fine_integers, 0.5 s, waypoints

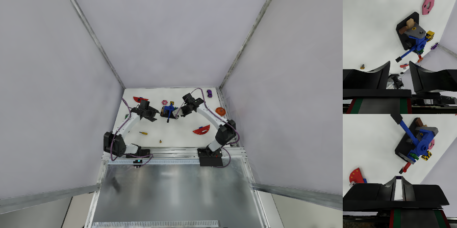R 316 -97 175, 19 41 -89, 83 41 37, 15. L 294 141 154, 42 -29 -86, 73 -46 51, 56. Camera -146 2 970, 49 1 -87, -1 -100 -2
31645,-9706,17477,-15218,-26063,-7182,1506,29440,14148,15421,23163,12691,3210,5613

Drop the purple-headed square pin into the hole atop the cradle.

34882,-6917,20494,-17150,-20336,-9556,0,29445,14145,15442,23158,12686,3216,5676
